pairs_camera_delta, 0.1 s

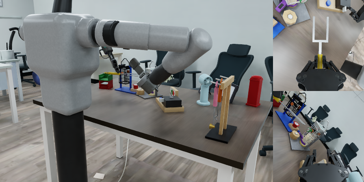R 81 -82 1278, 13 -22 97, 67 -69 -25, 32. L -109 -113 1405, 42 89 -17, 6 -21 -98, 14. Camera 417, 0 -97 -26

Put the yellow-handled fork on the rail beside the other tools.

R: position x=-15 y=-8 z=+7 rotation rx=+3.5 ry=-2.5 rz=-8.1 | L: position x=+0 y=+0 z=+0 rotation rx=+0.1 ry=+0.1 rz=+0.0 grip=-14
